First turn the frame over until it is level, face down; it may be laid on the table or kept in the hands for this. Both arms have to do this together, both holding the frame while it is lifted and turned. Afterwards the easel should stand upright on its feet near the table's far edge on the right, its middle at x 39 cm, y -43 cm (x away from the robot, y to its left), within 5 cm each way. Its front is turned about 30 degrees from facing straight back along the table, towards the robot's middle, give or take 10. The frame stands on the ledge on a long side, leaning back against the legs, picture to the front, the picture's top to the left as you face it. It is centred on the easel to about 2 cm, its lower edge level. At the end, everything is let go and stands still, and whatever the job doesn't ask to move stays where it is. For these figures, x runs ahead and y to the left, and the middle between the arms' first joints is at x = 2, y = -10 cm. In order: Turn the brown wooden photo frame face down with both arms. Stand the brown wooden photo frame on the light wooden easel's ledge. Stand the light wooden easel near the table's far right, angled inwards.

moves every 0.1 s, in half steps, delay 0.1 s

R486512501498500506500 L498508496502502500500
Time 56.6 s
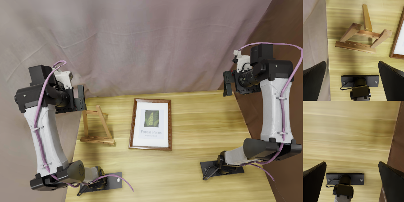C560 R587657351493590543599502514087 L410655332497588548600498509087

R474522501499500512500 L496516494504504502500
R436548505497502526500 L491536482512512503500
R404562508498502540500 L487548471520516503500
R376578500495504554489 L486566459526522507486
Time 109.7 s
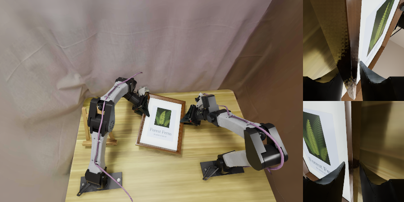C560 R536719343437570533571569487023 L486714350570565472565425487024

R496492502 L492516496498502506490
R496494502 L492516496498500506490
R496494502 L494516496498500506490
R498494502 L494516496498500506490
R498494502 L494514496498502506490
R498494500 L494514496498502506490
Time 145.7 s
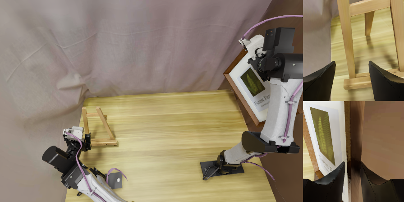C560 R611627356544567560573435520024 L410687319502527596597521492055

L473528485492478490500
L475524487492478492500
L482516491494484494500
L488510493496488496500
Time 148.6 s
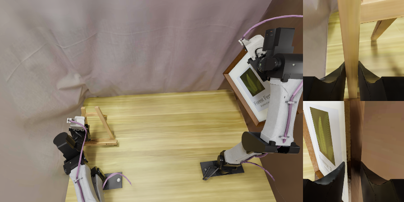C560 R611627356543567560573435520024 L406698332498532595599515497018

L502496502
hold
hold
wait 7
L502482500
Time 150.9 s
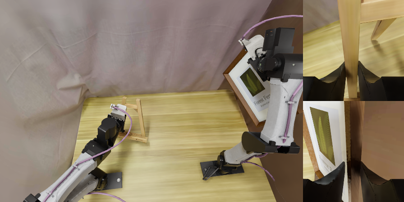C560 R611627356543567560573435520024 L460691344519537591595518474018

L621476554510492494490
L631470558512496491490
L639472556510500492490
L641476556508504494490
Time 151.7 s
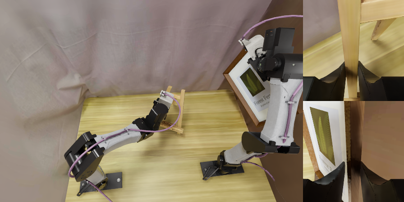C560 R611627356543567560573435520024 L510691359532536588590518460018

L653480551504508494490
L652480549504506494490
L650480547506506494490
L634482542506502494490
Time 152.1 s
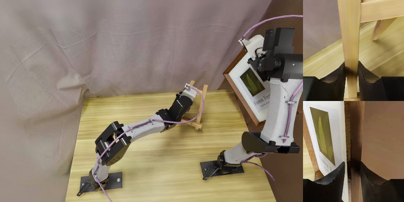C560 R611627356543567560573435520024 L541691368540536585586518452018

L616484537506500494490
L590494532506496494490
L571500529506494494490
L543520524504492494490
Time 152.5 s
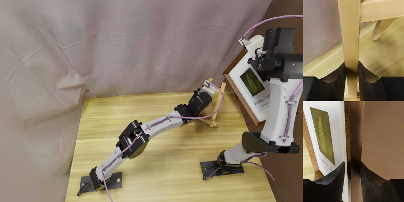C560 R611627356543567560573435520024 L559692371543535583584517449018

L525536521504490494490
L505534518504488496490
L497522516504488494490
L493514512504490498490
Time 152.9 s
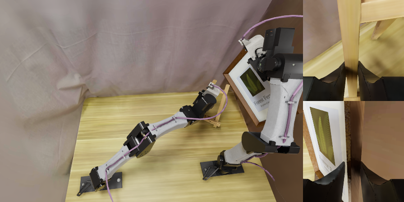C560 R611627356543567560573435520024 L565698373544534583584517449018

L490512510502490498490
L488512511502490500517
L488510511502490500517
L488510511502490500514
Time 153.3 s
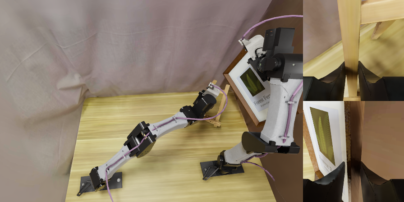C560 R611627356543567560573435520024 L565698373544534583584516449026

L488510511502490500500
L490512508500492500500
L492510506500494500500
L494506504
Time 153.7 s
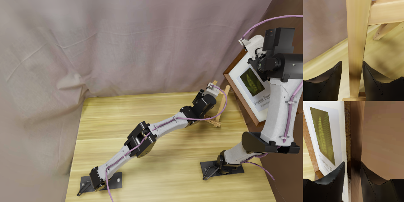C560 R611627356543567560573435520024 L565699374542533585586517452033

L496502502500498500521
L496502502500500500521
L498504500500500500513
L498504500
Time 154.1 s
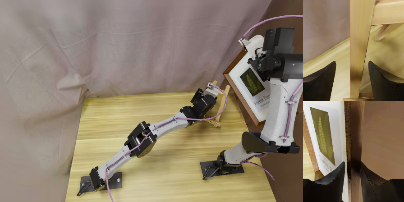C560 R611627356543567560573435520024 L565699374541532586587516453054

L496508500
L496504500
hold
hold
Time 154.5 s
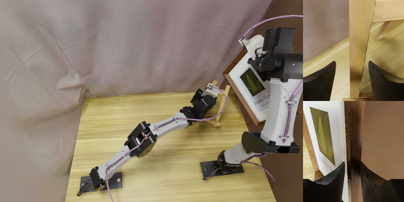C560 R611627356543567560573435520024 L564700374540533585587517453054

L500496500
L500494500
L500494500
L502492500
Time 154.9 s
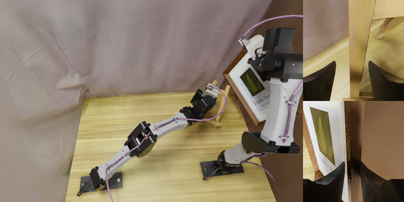C560 R611627356543567560573435520024 L564700374540533585587517453054

L502492498
L502492500
L500492500
L500492500
L502494500
L502494500
L502494500
R502494496502502498490 L496490490
R504488492506506498490 L491486480
R507466474514510497490 L474474453498500496500
R510446455524516497490 L465448430498500490500
R499420430532506497490 L457432436491502468500
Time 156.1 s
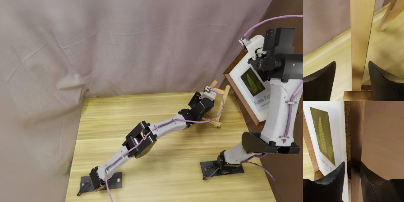C560 R612626356544566561573434519024 L560704370540536584586518452054

R486402409538496494490 L452430456482500449500
R468410405534480494490 L441452475473502439500
R454426416526468495490 L432474491467504435500
R447458440512458495490 L422488498463504436500
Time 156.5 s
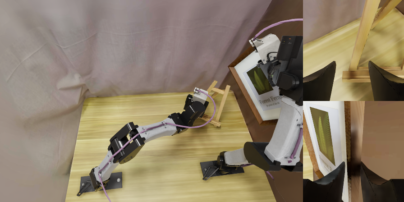C560 R609614343543554573571430510024 L553695362549531582587494450054

R438482469504452496490 L422488492461508436500
R432504491496448498490 L419484484461510434500
R428520501490448500490 L417478480463512434500
R425542517480450501490 L411480480463512434500
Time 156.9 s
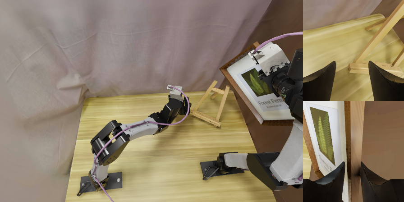C560 R601609336527549583566428521024 L538694362558526577579458455054

R423556532474452501490 L409484478463514434500
R422572546466456502490 L407488474461514434500
R422580554464460502490 L407488470461516436500
R423590564460464500490 L410486468461516440500
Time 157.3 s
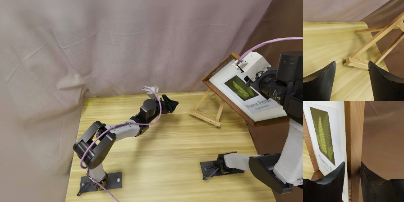C560 R589619340506561579558433547024 L518690361568513572554424463054

R425596570458466500490 L412484466463516442500
R427596573460468498490 L434486469470516453500
R427596573462468498490 L453492472474514465500
R429594569464470496490 L479494477481512479500
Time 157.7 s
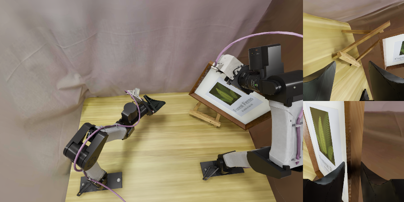C560 R581632350498575566549443566024 L506688358572505569533410472054

R433594565464470496490 L491494484489510486500
R440586555470474497490 L498490490496506492500
R448576546474478499490 L496494496
R459556530480482501490 L494498498
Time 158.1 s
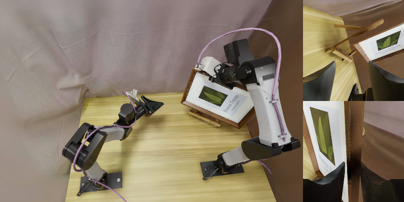C560 R572645360493585552539454580024 L505688356575504566526406476054

R467542522484486501490 L492498498
R474528511490490502490 L494500498
R478520507492492502490 L496498500
R484518503492494502490
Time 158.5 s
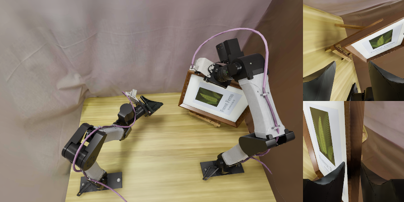C560 R570650364492587548535458584024 L505688356575504566525406477054

R484516501492494502490
R484516501492494502490
R484516501492494502490
R488514501494496502490
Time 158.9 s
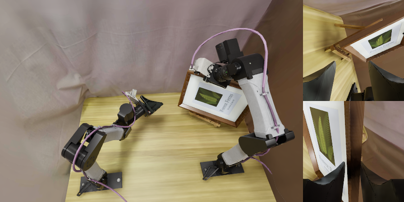C560 R569650364491588547534458584024 L505687356575504566525406477054

R492510498
R498506498
hold
hold
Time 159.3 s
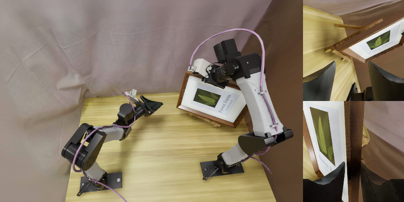C560 R568652364489589545533460586024 L505687356575504566525406477054

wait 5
R506506508498502500490
R513512513
R523526527494506502490
R534536538492508504490
R540542544490510504490
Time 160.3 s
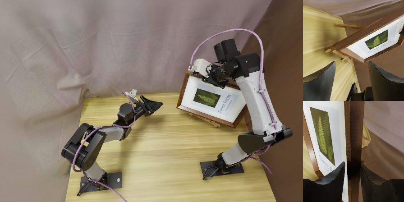C560 R569654366489589543534462586024 L505687356575504566525406477054

R538542542488510505490
R532536537490508504490
R526528533492506506490
R517512521498504506490
